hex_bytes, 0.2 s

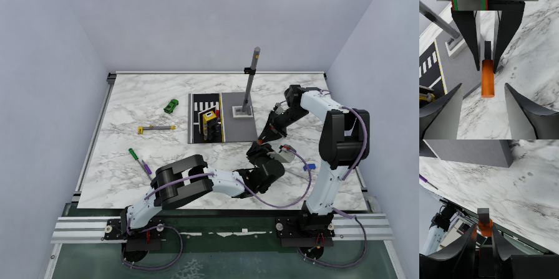R 214 761 432, -61 78 -11, 76 54 -35, 16. L 196 752 393, 29 19 94, 77 54 -34, 48. Camera 840, 0 87 49, 100 0 0

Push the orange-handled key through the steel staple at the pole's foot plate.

800800800800800800FFF7FC7FD80680080080072A
